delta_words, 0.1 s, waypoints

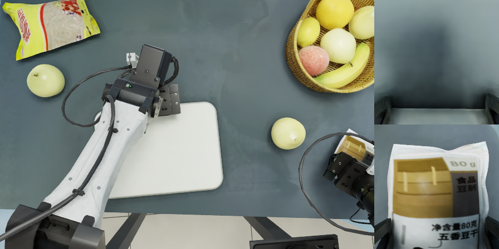R 385 645 -41, 20 91 37, 87 0 -48, 90. L -81 688 118, -4 98 17, 99 2 11, 98. Camera 703, 2 100 9, 100 -2 0

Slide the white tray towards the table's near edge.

R right 0 tipaway 0 close 5 L right 15 near 42 tipaway 1 tipright 1 open 1
